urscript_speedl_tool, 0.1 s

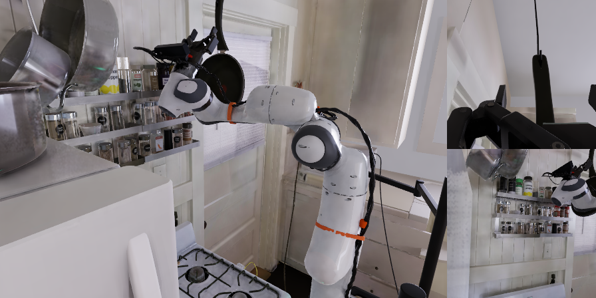R -65 -134 1081, 35 -80 48, 80 -1 -60, 89. Camera 837, 0 28 96, 100 0 0

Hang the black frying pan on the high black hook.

speedl(in_tool([0.013, 0.013, -0.029, -0.03, 0.02, 0.01]), a=5)
rq_move(0)
